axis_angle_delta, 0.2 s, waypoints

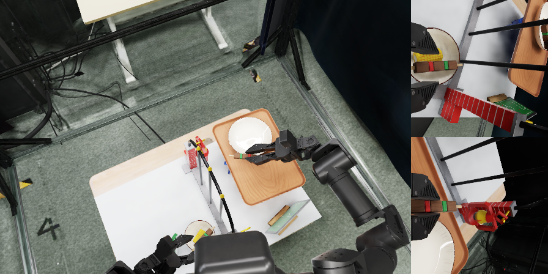R 491 -159 176, 16 81 -57, 98 -20 -1, 21. L 199 84 118, 39 -63 -67, -81 -58 8, 43. Camera 17 39 1359, 44 -3 -90, -11 -99 -2

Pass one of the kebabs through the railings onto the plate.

right position: 3.8 -1.4 0.2; rotation: -0.02 -0.06 -1.00 8.2; gripper: 0.0
left position: -1.4 0.9 -0.1; rotation: 0.76 -0.24 0.61 6.7; gripper: 4.4
